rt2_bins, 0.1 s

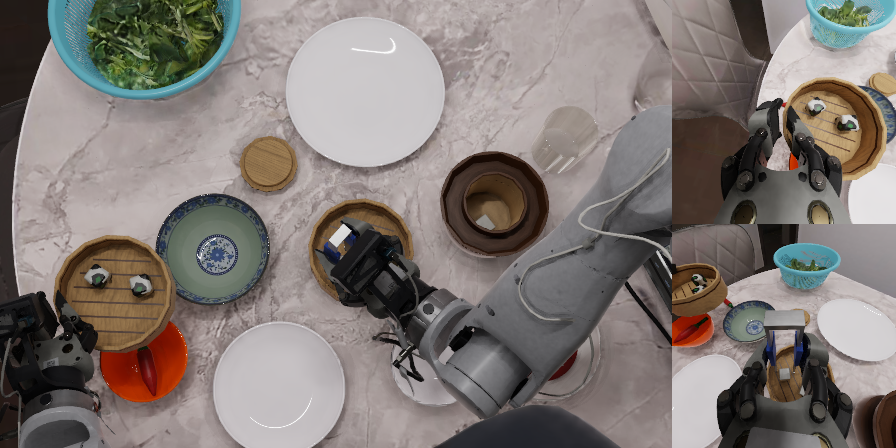R 410 -73 146, 89 34 -30, 36 -93 1, 41. L 496 259 153, 86 -14 -50, -16 -99 -1, 5. Camera 225 19 1153, 20 -10 -98, -46 -89 0

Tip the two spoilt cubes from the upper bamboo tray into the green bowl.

0 128 128 129 128 128 128 209 128 128 128 128 128 128 255
